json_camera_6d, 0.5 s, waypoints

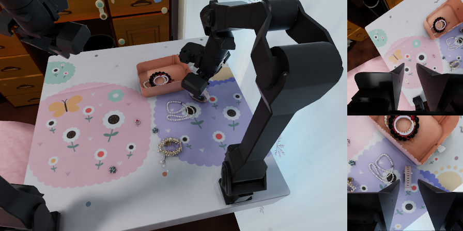R 83 -98 660, -17 46 87, 55 -69 47, 39. L -266 -147 498, 2 38 92, 95 28 -13, 26. Camera 563, 0 -56 -83
{"right": {"position": [0.083, -0.098, 0.660], "rotation": [-0.819, -0.557, 0.138, 0.549, -0.691, 0.471], "gripper": 0.039}, "left": {"position": [-0.266, -0.147, 0.498], "rotation": [0.313, -0.880, 0.357, 0.950, 0.283, -0.134], "gripper": 0.026}}

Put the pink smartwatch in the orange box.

{"right": {"position": [0.084, -0.084, 0.678], "rotation": [-0.819, -0.557, 0.141, 0.550, -0.690, 0.470], "gripper": 0.038}, "left": {"position": [-0.266, -0.147, 0.498], "rotation": [0.312, -0.880, 0.358, 0.950, 0.283, -0.133], "gripper": 0.028}}
